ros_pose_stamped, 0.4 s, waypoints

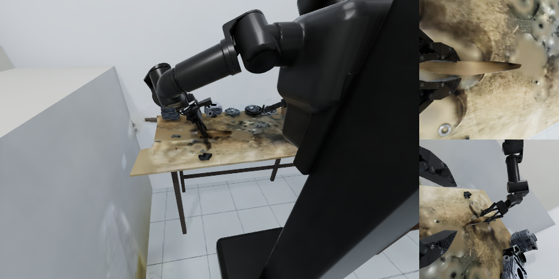R 359 -41 185, -3 94 -33, 84 -16 -53, 84. L 396 311 31, -7 -44 -90, -99 15 0, 30. Camera -447 413 555, 82 -12 -55, -15 -99 0
right_pose: {position: {x: 0.3589, y: -0.0411, z: 0.1853}, orientation: {x: -0.714, y: -0.395, z: -0.264, w: 0.514}}
right_gripper: {position: 0.0843}
left_pose: {position: {x: 0.3956, y: 0.3110, z: 0.0309}, orientation: {x: 0.635, y: -0.738, z: 0.148, w: 0.172}}
left_gripper: {position: 0.0298}

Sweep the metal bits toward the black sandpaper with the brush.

right_pose: {position: {x: 0.3587, y: -0.0409, z: 0.1854}, orientation: {x: -0.714, y: -0.395, z: -0.263, w: 0.515}}
right_gripper: {position: 0.0852}
left_pose: {position: {x: 0.3707, y: 0.3193, z: 0.0320}, orientation: {x: 0.639, y: -0.736, z: 0.146, w: 0.168}}
left_gripper: {position: 0.0191}
